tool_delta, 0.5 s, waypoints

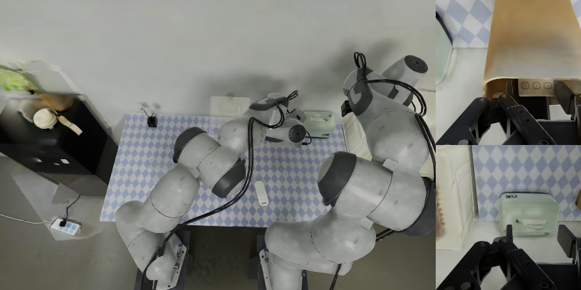R 563 818 597, -1 98 19, -100 -2 5, 57. L 304 997 693, 2 73 68, -100 -1 4, 55. Camera 1136, 1 88 48, 100 -1 0

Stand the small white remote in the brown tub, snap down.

R500500500500500500499 L497503461501501501500
